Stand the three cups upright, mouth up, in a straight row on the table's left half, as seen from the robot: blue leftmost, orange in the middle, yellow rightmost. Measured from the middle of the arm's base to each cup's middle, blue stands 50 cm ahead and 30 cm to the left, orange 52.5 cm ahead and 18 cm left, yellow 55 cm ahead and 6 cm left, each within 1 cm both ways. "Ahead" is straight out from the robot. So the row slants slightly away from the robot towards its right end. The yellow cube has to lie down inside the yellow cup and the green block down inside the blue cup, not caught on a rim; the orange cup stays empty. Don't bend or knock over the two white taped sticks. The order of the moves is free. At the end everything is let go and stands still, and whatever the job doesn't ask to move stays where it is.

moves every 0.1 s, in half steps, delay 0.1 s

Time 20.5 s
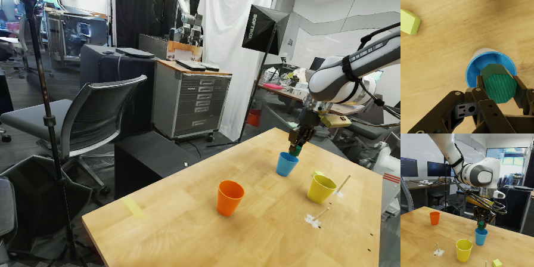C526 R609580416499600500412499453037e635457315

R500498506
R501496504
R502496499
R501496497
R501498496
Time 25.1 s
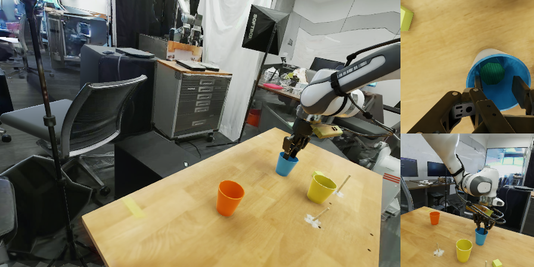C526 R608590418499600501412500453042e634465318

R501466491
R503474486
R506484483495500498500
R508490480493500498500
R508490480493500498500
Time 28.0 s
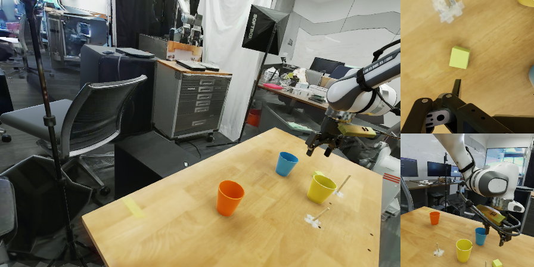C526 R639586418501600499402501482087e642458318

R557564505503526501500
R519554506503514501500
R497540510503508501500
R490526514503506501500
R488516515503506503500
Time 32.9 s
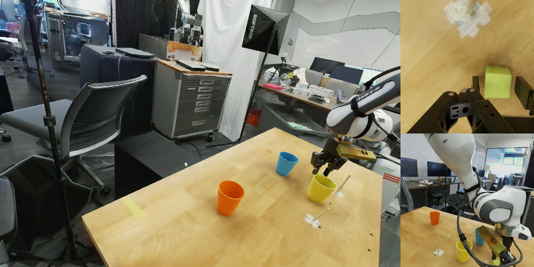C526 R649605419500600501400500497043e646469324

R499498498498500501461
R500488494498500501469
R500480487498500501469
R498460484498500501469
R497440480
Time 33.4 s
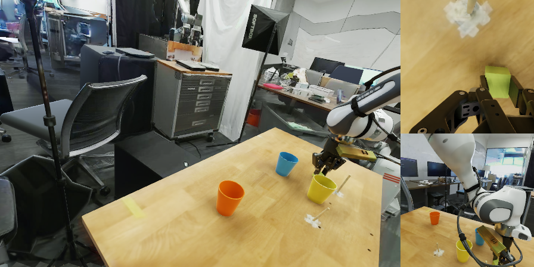C526 R649605418500600501400500498030e646468323

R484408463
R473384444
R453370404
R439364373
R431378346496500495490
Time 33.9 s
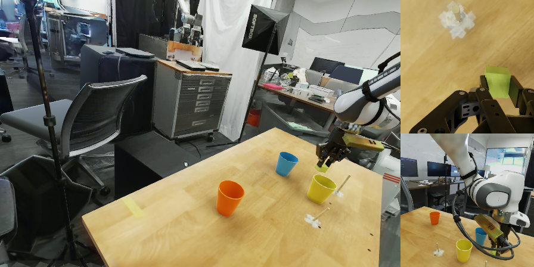C526 R644590414498600502400498497027e645456317

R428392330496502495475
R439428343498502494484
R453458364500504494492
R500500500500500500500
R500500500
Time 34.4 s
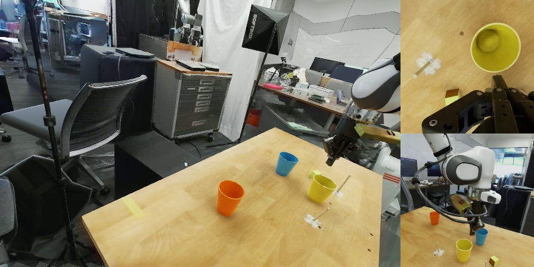C526 R628576391497600500400497496000e642438301

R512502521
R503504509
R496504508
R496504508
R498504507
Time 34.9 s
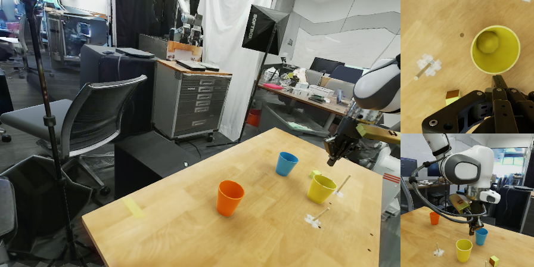C526 R629575391497600500400497496000e642437300

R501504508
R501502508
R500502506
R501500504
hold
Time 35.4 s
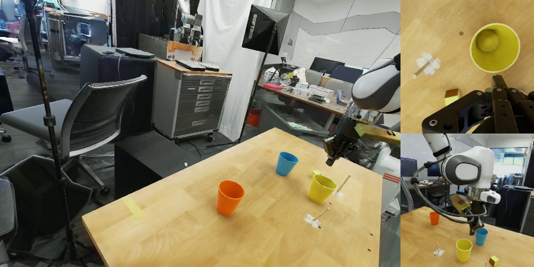C526 R629576392497600500400497496000e642438301

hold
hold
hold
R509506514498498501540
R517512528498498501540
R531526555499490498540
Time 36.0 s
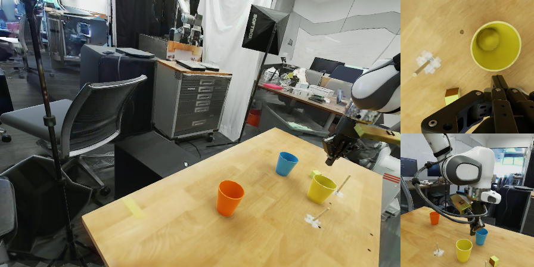C526 R629576393497600500400497495006e642439302

R543540576499484498540
R553554598499472496540
R559566615499462496540
R551574611497464497540
R544580603499470496540
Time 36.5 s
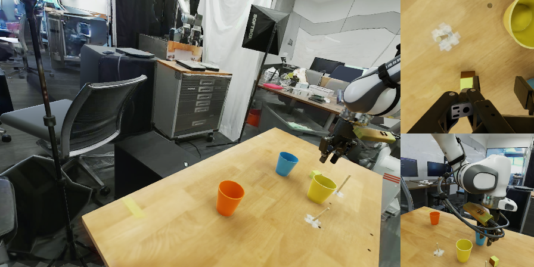C526 R639582407498600501402499482052e644448311

R527576573499480496531
R513568546499488496522
R501544525499492498513
R495522515
R495504510
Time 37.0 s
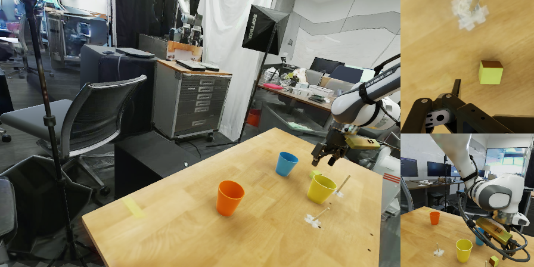C526 R645595417499600500404499472088e646461320

R497496510
R498494507
R499496504
hold
hold
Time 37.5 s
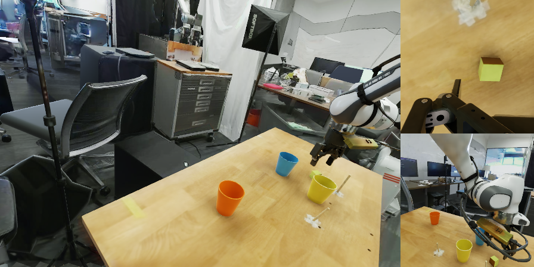C526 R644595418499600501404499471088e646462321

hold
hold
hold
R498506505497504499461
R498514511497506499461
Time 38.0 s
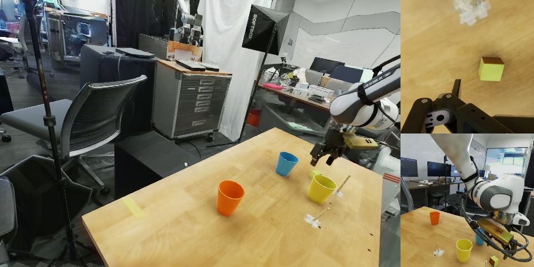C526 R644595418499600500405500470087e647462321

R500528511499514498463
R502540510500520500473
R503544508500520500483
R501542508502518499492
R500534511503514501500
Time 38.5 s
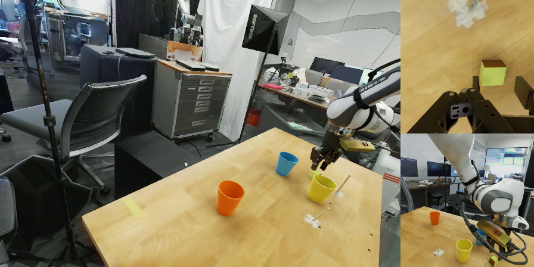C526 R644600418500600499403500477048e646466323

R498526511504510501500
R498520507504508501500
R497518503505506502500
R497514503505506502500
R498510505505506502500
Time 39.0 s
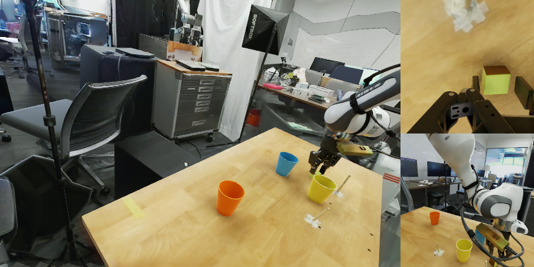C526 R645603418501600498402500479048e646468324

R496506506505506502500
R496504506505506502500
R496504506505506502500
R496504506505504502500
R497504503
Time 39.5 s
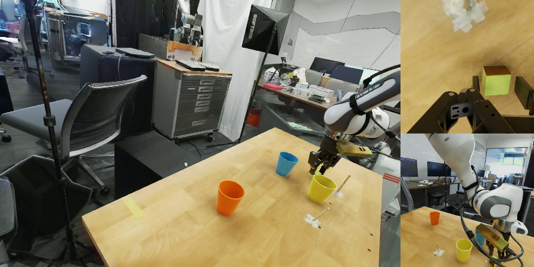C526 R645604418500600498402500481048e646469324

R498504501
hold
hold
R499500496
R501498496
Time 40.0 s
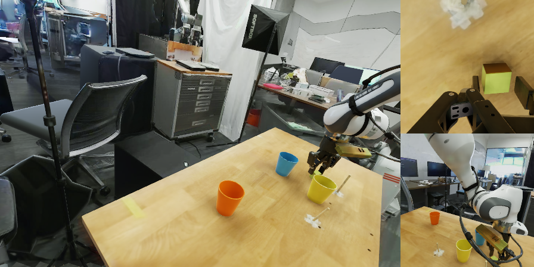C526 R644605419499600500402499482048e646469324

R501498496
R503498497
R503496497
R504496499
R504496499
R504496499500500500460
R502496499500500500460
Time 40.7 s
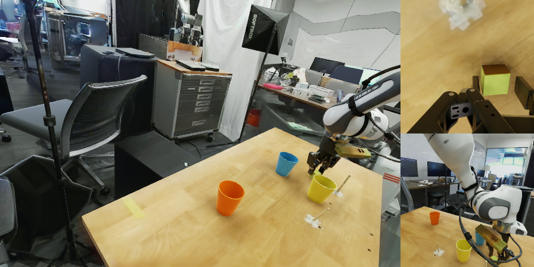C526 R644605419499600500402499482047e646469324

R501494497500500500460
R499494498500500500463
R499486492500500500470
R500478487500500500471
R500462487500500500471
